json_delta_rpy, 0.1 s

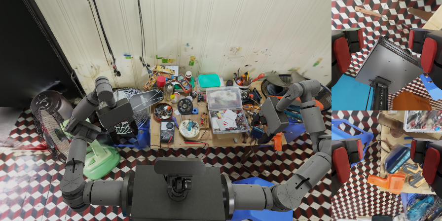R 433 -530 156, 0 0 -100, 99 12 0, 106. L 377 304 173, -16 -10 -98, 51 -86 0, 106. Camera -133 34 1333, 52 2 -85, 3 -100 -1

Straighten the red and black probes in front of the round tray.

{"right": {"position": {"x": -4.3, "y": -0.8, "z": 15.0}}}
